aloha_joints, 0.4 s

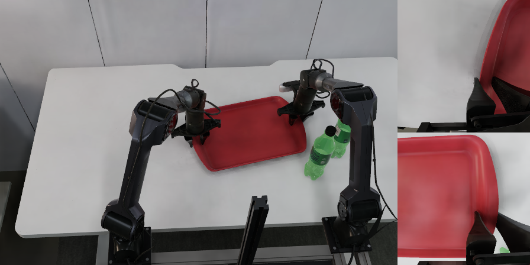R joints 6 127 -86 -1 49 -3, 426 -262 29, 4 3 -100, 18 -98 -3, 31. L joints -30 128 -85 -2 50 -39, 358 95 32, -2 -2 -100, 18 -98 2, 31. Camera -469 153 1216, 59 -5 -81, -7 -100 0
[-0.517, 2.235, -1.479, -0.036, 0.880, -0.678, 0.32, 0.098, 2.223, -1.498, -0.020, 0.854, -0.061, 0.32]

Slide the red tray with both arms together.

[-0.334, 2.173, -1.352, -0.039, 0.812, -0.335, 0.16, 0.303, 2.123, -1.308, -0.087, 0.759, 0.357, 0.17]
